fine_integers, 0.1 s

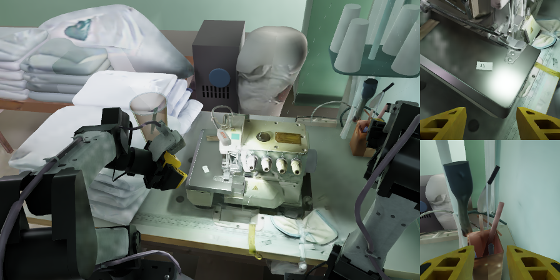R 391 -384 178, 97 -21 -14, -21 -98 0, 28. L 214 137 153, 35 -70 -62, -87 -49 6, 43. Camera -252 -19 699, 72 12 -68, 11 -99 -5
39100,-38427,17823,22623,-2462,19551,2758,21427,13750,15258,21394,-12094,9930,4348

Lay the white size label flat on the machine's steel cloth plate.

39106,-38428,17825,22623,-2478,19523,2788,22197,13822,17120,20898,-12587,10700,4408
